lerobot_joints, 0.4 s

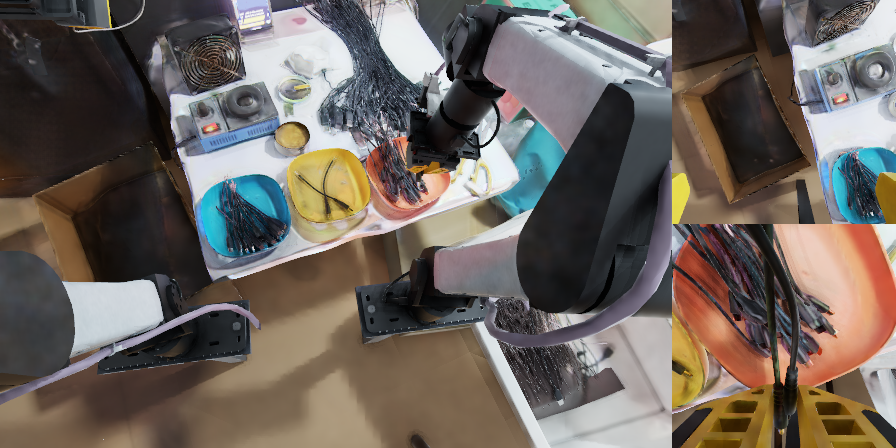R joints -10 76 51 -64 -4 2, 207 -212 93, 3 6 -100, -19 -98 -7, 11. L joints 13 76 97 -83 5 13, 272 236 316, 48 2 -88, -1 -100 -3, 94. Camera -79 9 567, 38 -13 -92, -14 -99 8
{"right_j1.pos": -9.6, "right_j2.pos": 76.0, "right_j3.pos": 50.8, "right_j4.pos": -63.8, "right_j5.pos": -3.7, "right_j6.pos": 2.0, "right_grip.pos": 11, "left_j1.pos": 12.7, "left_j2.pos": 75.9, "left_j3.pos": 97.2, "left_j4.pos": -83.2, "left_j5.pos": 5.3, "left_j6.pos": 12.6, "left_grip.pos": 100}

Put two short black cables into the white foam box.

{"right_j1.pos": -26.0, "right_j2.pos": 75.7, "right_j3.pos": 51.8, "right_j4.pos": -63.5, "right_j5.pos": -0.4, "right_j6.pos": -15.7, "right_grip.pos": 0, "left_j1.pos": 12.7, "left_j2.pos": 75.9, "left_j3.pos": 97.2, "left_j4.pos": -83.2, "left_j5.pos": 5.3, "left_j6.pos": 12.6, "left_grip.pos": 100}
